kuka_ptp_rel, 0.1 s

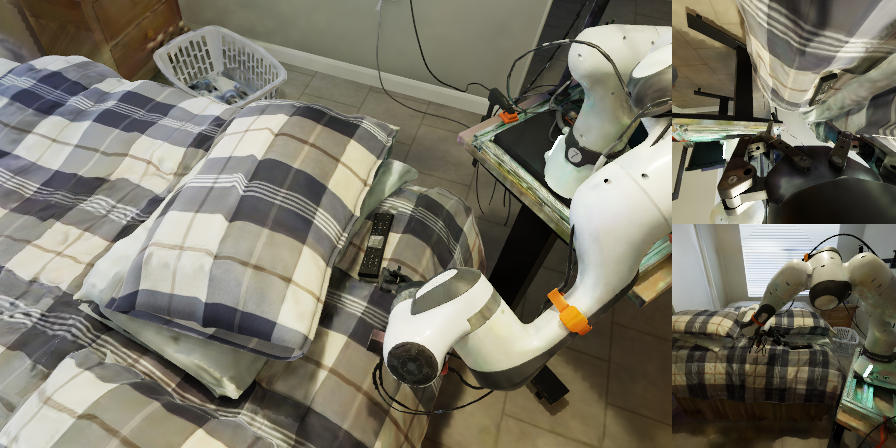R joints 53 59 -47 -90 11 90 148, 493 42 162, -57 -54 -63, 62 -78 11, 89. Camera 908 390 1028, -32 -51 -80, -85 53 0

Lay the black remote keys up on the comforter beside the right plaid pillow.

END
